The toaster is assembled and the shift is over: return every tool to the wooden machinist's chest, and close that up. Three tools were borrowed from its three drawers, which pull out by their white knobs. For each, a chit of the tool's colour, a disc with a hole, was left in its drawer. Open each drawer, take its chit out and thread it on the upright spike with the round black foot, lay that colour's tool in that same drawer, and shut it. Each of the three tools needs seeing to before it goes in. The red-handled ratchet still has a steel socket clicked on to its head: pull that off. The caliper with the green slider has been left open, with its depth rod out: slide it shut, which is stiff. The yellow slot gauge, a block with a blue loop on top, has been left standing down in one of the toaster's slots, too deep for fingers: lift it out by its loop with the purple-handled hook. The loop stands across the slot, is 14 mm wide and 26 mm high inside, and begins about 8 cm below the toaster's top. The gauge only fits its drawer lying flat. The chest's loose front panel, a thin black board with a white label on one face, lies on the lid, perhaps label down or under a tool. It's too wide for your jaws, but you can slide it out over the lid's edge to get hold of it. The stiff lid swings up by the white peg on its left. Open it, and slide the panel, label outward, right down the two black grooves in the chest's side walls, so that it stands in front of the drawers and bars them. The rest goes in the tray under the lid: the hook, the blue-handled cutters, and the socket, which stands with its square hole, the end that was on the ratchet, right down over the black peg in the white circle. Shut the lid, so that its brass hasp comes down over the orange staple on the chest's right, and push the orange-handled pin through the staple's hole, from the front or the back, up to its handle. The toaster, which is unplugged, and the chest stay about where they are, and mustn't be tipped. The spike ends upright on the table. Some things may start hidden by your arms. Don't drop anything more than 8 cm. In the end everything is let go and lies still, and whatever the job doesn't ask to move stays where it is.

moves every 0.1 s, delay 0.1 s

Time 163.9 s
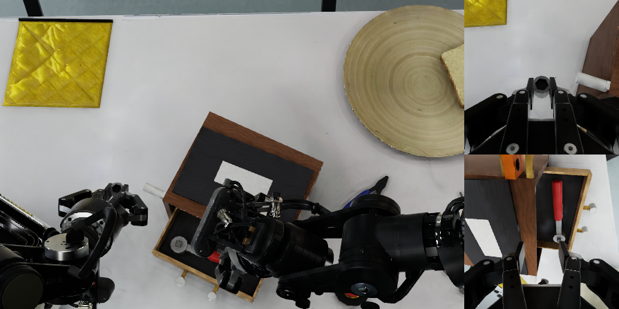C571 R505758305468591526463514408047e573661285 L461768324513579560401506515022e416668273

R533491520496511500500e519485490 L510532496502497500490e526520513
R522494514498508500500e510487493 L507523496e524510512
R522493515499508500500 L506514508503499500490
R527493516497509500500 L495514519507496501490
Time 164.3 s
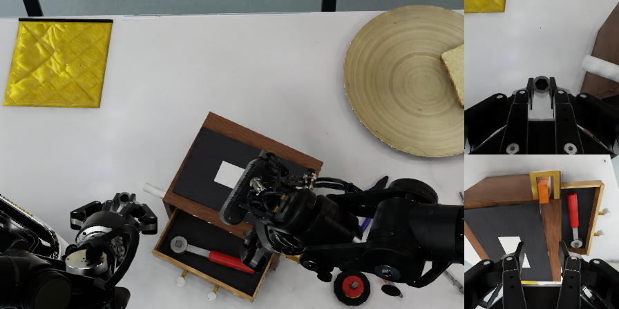C571 R516755310471592525452509413047e579657282 L463778324510577563401505510022e423675276

R533493520497511500500 L489520519507494502490
R522495513499508501500 L494516510503496501490e514513503
R523495512498507500500 L499515502e513509503
R529494514497509500500 L503515503
